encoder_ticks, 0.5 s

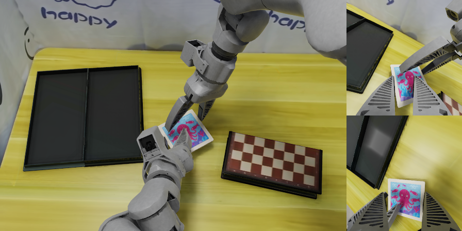R joints 34 -4 -150 -58 134 -54 28, 484 -34 70, -19 30 -93, 51 -78 -35, 98. L joints 98 -1 33 -131 -35 32 54, 437 -7 68, 76 -8 -64, 24 -89 39, 49. Camera 35 -16 861, 51 2 -86, 3 -100 0
2437,2007,345,1388,3569,1429,2362,98,3160,2032,2423,557,1647,2414,2660,49

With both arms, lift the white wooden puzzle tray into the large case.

2424,2037,368,1416,3718,1406,2242,97,3176,2034,2352,510,1662,2501,2607,48
